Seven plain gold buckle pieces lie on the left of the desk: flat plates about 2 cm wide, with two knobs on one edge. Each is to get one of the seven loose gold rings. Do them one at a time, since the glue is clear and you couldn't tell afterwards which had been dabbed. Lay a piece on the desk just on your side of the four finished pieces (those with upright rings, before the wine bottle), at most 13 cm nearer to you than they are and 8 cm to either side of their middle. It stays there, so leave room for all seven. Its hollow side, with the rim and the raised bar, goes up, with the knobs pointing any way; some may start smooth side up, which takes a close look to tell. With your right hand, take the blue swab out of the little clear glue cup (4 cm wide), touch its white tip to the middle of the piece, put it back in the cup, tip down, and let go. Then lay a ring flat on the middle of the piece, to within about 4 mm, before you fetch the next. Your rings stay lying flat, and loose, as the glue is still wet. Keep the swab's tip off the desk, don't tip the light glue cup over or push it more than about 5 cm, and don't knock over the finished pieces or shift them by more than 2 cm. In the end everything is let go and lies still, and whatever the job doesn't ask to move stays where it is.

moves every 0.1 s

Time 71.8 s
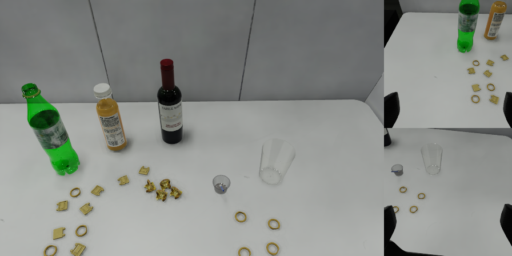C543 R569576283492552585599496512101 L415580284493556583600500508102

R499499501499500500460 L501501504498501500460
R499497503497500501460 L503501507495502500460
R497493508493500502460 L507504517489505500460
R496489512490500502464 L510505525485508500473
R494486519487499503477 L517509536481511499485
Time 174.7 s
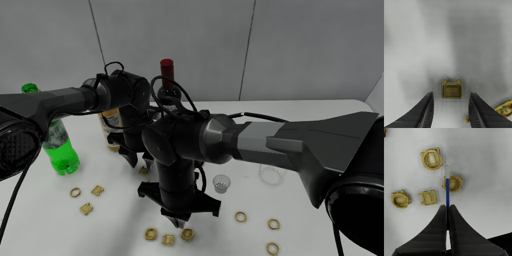C543 R499624319502600496595497469001 L472634358499600498597501475033

R549486557500497501499
R546487555501497502499
R537491544501497501499
R530495534500497500499
R518502520
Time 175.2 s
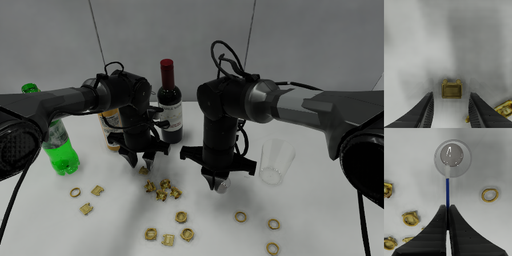C543 R515623338499600496595499470001 L472634358499600498597501475033

R509508510
R504513505
R502517504
R502515503
R502512502
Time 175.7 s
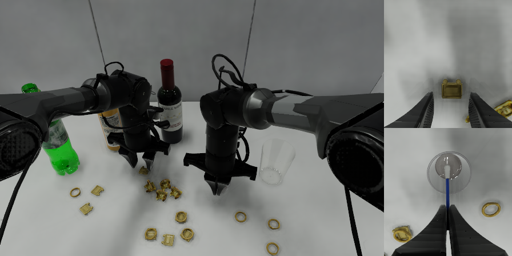C543 R516630338500600494596498471001 L472634358499600498597501475033

R503504502
R502499503
R503498502
R503497502
R503497502
R503497502
R503498502
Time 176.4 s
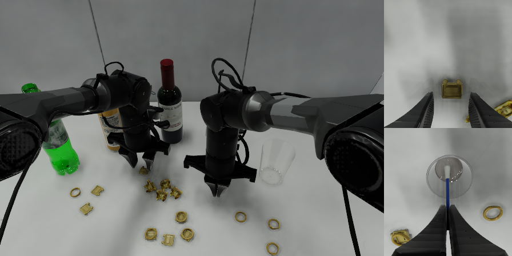C543 R516631338500600495596499472001 L472634358499600498597501475033

R502498502
R502498501
R501498501
R500498501
R500498500
hold
R499498501
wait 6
R499499501501500501535
R499499501500500501535
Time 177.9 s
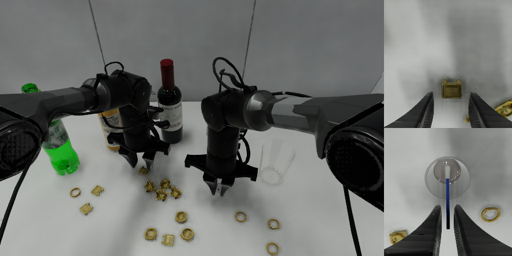C543 R517631339500600495596499472021 L472634358499600498597501475033

R500494500500500500524
R501489499500500500505
R510481491501502501500
R519475481503504501500
R529485471503506501500
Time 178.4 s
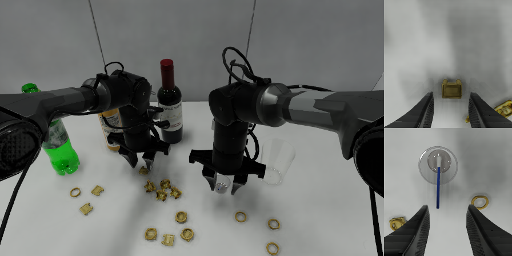C543 R520624335499600498596501471035 L472634358499600498597501475033

R534499467504508501500
R526515476501507499500
R517524485498505498500
R507529493498503498500
R504534496
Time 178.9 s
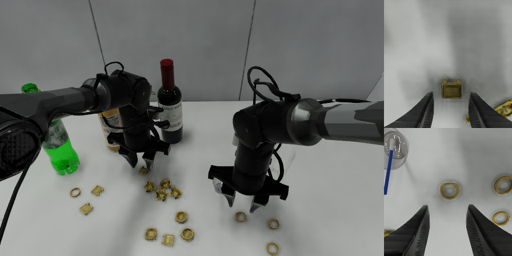C543 R528628328499600500594501466035 L472634358499600498597501475033

R503536497
R502535497
R502528497
R502523497
R503516496
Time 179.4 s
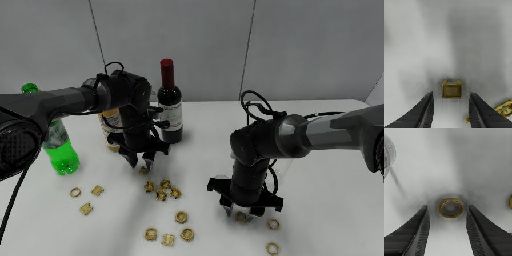C543 R528637328499600500594501465035 L472634358499600498597501475033

R503511496
R503508496
R503508496
R503508496
R503508496
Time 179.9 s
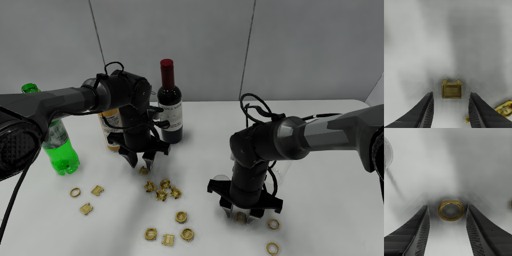C543 R528638328500600499594500465035 L472634358499600498597501475033

R503506496
R502504497
R501502499
R501502499
R502502499499500500483
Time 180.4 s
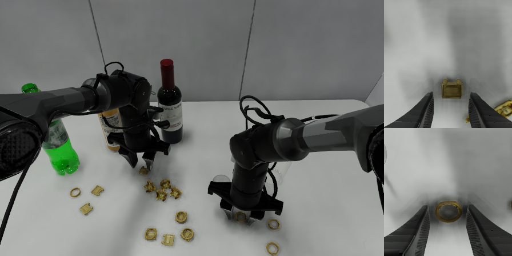C543 R528639327500600499594500465031 L472634358499600498597501475033

R501501498499500500483
R501501498499500500491
R501501498499500499495
R501495498499500499495
R501489498499500499495
R494480497499492500505
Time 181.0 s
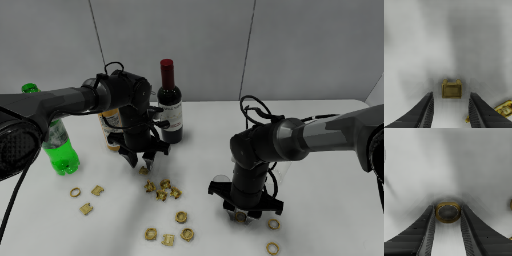C543 R529639327500600498594499465024 L472634358499600498597501475033

R487471496499484500500
R473472495501469501500
R461477493501458502500
R451484490501447502500
R447489488501441502500
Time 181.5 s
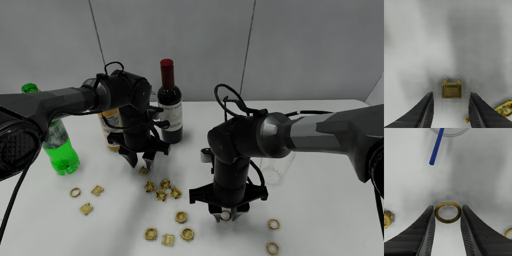C543 R519632324501600497600499503024 L472634358499600498597501475033

R444493486501438501500
R444496485501436501500
R446495486501439501500
R448495486501442501500
R456495488501451501500
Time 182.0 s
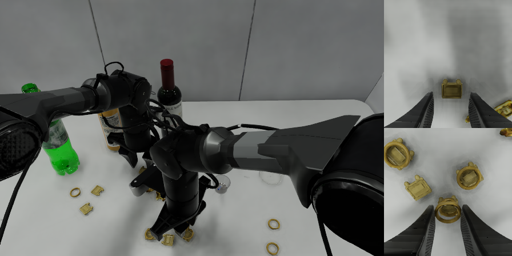C543 R496632318501600498559501581024 L472634358499600498597501475033

R463496490501459501500
R477500492501472501500
R487503494501483500500
R494505496501491500500
R496505497501495500500
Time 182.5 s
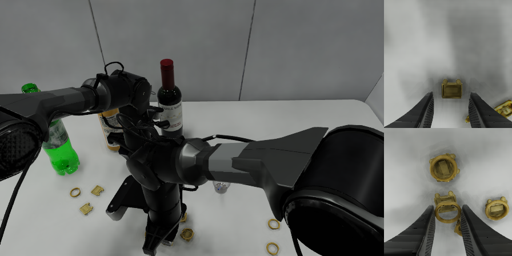C543 R490634315502600498533502594024 L472634358499600498597501475033

R497502498500497501500
R496500498
R496498498
R496498498
R496498498
R496498498
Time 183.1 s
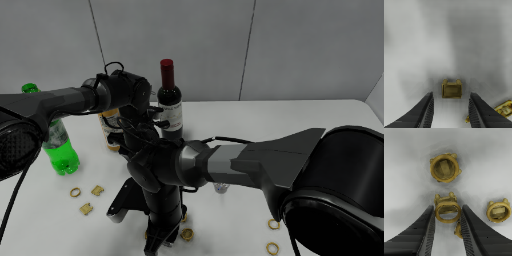C543 R490635315502600498531502595024 L472634358499600498597501475033

R496498499
R496498499
R497498499
R498498499
R498498500
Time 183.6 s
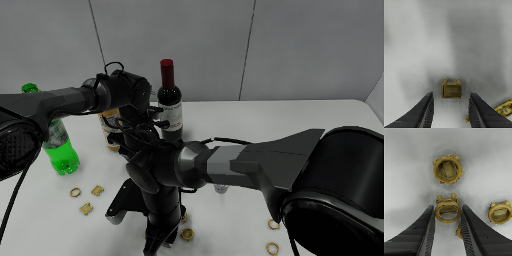C543 R490635315502600498530502595024 L472634358499600498597501475033

R499498501
R499498501
R499498501
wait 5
R500502500
R501506500
R501508500
R502510500
R504510498
R505509497
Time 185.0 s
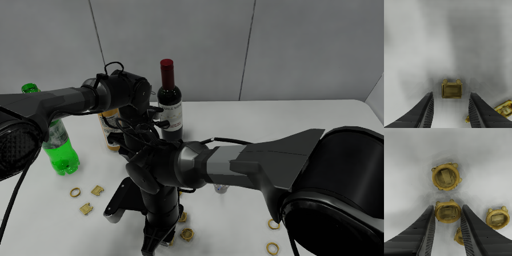C543 R489635316499600499530501595024 L472634358499600498597501475033

R506509497
R506509497
R505509497
R505509497
R505507498
R503504499
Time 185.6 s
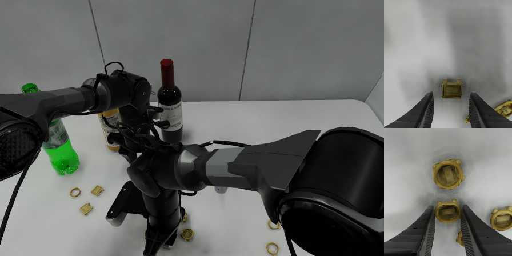C543 R490637315501600498530502595024 L472634358499600498597501475033

R501502499
hold
hold
hold
R500499500501500500514 L500503500500500500508
R501499500501500500507 L500506499500500500508
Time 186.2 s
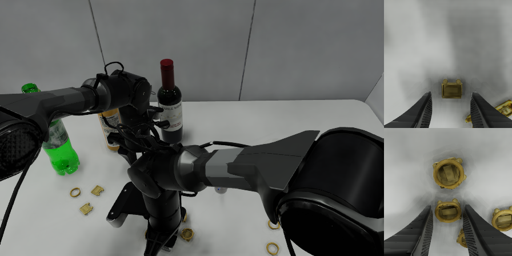C543 R490638315501600498530502595031 L472634358499600498597501475039

R501494501 L500511499
R500487501 L500515499
R503476503500504500500 L501516500
R505465506501508500500 L501516501
R514459511501519501500 L501513500
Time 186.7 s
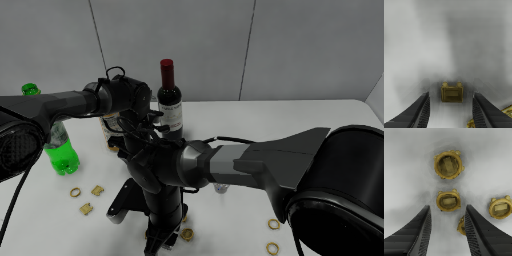C543 R491633315502600498534502594031 L472637358498600498597501475041

R522459517502529502500 L500510500
R532469523501541501500 L500508500
R540481525500549500500 L500507500
R547490526499555499500 L500507500
R549494526499558499500 L500507500
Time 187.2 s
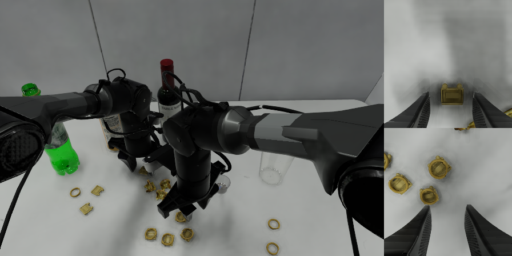C543 R505625325501600499581500559031 L472638358498600498597501475041

R548495526499558500500 L500506500
R547495525500558500500 L500504500
R541494523500552500500
R536494521501547500500
R527494515501535501500
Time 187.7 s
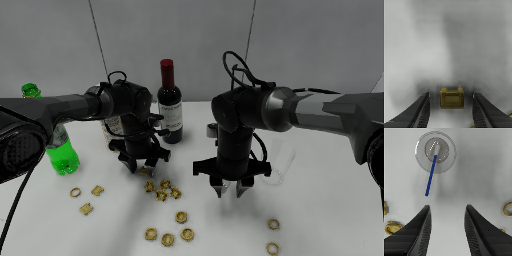C543 R522624334501600498600498491031 L472639358498600498597501475041

R519494511501526501500
R511495506501515501500
R505495502500508500500
R502495501500503500500
R501495501
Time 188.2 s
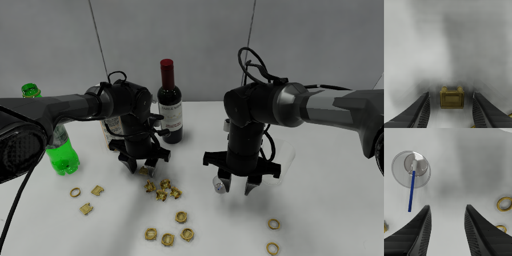C543 R526624336501600498597498475031 L472639358498600498597501475041

R500495502
R500495502
R500495502
R500495501
R500496501
R500497501
hold
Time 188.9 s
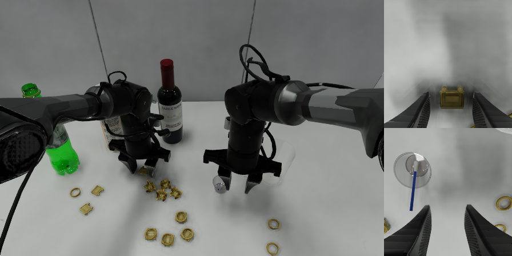C543 R526623336501600498596499474031 L472639358498600498597501475041

hold
hold
hold
R500496500501500500495 L500500500500500500476
R500492500501500500495 L500500500500500500476
R505487506500502500500 L500501500500500500486
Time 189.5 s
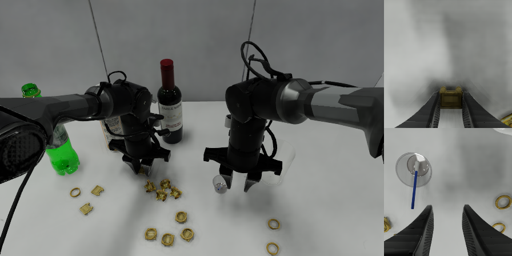C543 R526622337501600499596499473027 L472639358498600498597501475021

R510483511500503500500
R514486514500504500500 L500495500
R515490514500504500500 L500488500
R510496509 L500478499500500500507
R505499504 L501468500
